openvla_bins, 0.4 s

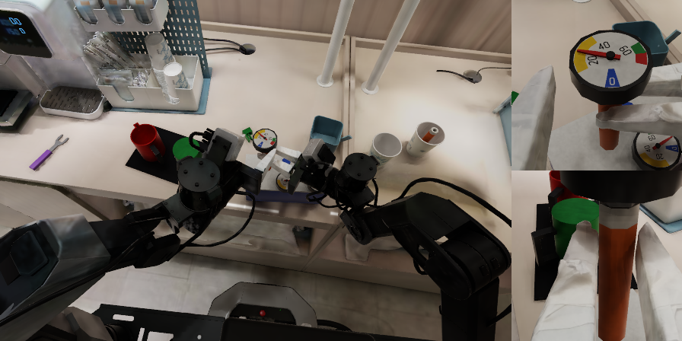R 23 -41 646, -87 -43 25, 50 -78 38, 18. L -2 -45 576, 52 -61 60, 85 43 -30, 65. Camera 762, 0 -45 -89

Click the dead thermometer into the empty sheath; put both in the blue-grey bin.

156 102 130 125 141 151 0 125 127 125 128 128 127 180
